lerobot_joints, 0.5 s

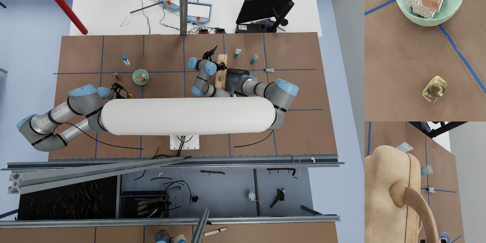R joints 35 -35 113 -171 76 58, 451 -303 356, 16 -82 -55, -7 -56 82, 22. L joints -39 -63 -118 -141 -111 -34, 311 531 129, 18 -13 -98, -53 -85 1, 48. Camera -175 29 1620, 18 0 -98, -3 -100 0
{"right_j1.pos": 34.9, "right_j2.pos": -34.5, "right_j3.pos": 112.9, "right_j4.pos": -171.2, "right_j5.pos": 76.5, "right_j6.pos": 58.5, "right_grip.pos": 25, "left_j1.pos": -39.1, "left_j2.pos": -62.6, "left_j3.pos": -118.3, "left_j4.pos": -141.3, "left_j5.pos": -111.4, "left_j6.pos": -34.1, "left_grip.pos": 55}

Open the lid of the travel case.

{"right_j1.pos": 29.5, "right_j2.pos": -25.5, "right_j3.pos": 92.4, "right_j4.pos": -156.1, "right_j5.pos": 79.0, "right_j6.pos": 64.5, "right_grip.pos": 25, "left_j1.pos": -40.2, "left_j2.pos": -63.5, "left_j3.pos": -109.1, "left_j4.pos": -160.3, "left_j5.pos": -112.9, "left_j6.pos": -25.3, "left_grip.pos": 55}
